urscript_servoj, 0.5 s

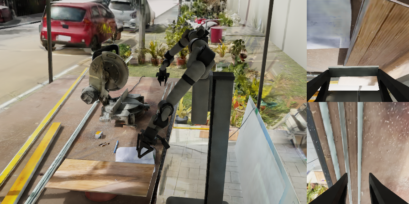R joints -70 78 -98 -64 -4 -19 -42, 271 -585 129, 0 -14 -99, 100 -1 1, 29. L joints -72 94 -106 -90 -84 -9 3, 254 532 141, 47 16 -87, -28 96 2, 65. Camera 12 1789 853, 13 -93 -34, -99 -14 0
servoj([-1.2208, 1.3683, -1.7102, -1.1207, -0.0645, -0.3384, -0.7335]) # right
rq_move(172) # right
servoj([-1.2650, 1.6419, -1.8576, -1.5675, -1.4697, -0.1580, 0.0443]) # left
rq_move(71) # left

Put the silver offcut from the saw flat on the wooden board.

rq_move(170) # right
servoj([-1.2172, 1.6109, -1.8225, -1.4550, -1.4521, -0.1594, 0.1263]) # left
rq_move(185) # left
